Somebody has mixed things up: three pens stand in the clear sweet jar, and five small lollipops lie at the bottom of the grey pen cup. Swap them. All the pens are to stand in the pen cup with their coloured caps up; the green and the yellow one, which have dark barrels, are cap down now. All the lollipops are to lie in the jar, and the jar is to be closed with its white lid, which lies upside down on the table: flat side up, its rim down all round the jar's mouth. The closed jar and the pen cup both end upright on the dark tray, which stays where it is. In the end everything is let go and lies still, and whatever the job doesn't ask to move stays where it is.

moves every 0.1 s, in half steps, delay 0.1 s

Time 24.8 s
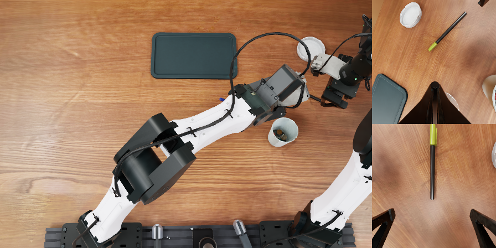C571 R597705348490599504542501591093 L555699343539578550532539414007

L513348484511518503494
L460386478506528520494
L423408478502536530494
L392454459493546541494
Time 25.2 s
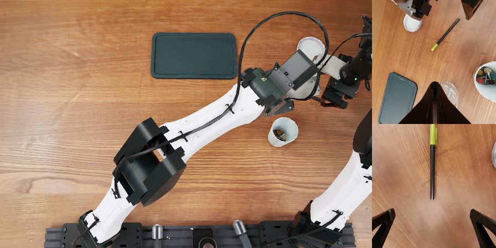C571 R597705348490599504542501591093 L551688340532584544521539410007

L376490449486554545494
L376522435481560545494
L383542428475566545494
L392556433472566537494
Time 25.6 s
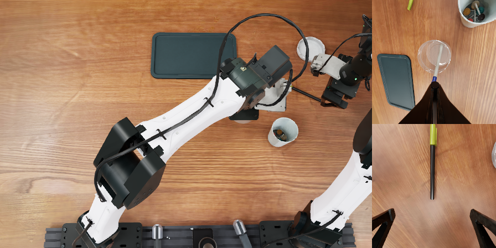C571 R597705348490599504542501591093 L528692332512596527491528404007

L398560439471564530494
L416578448472556520494
L435594458472550514494
L463584472480538506494
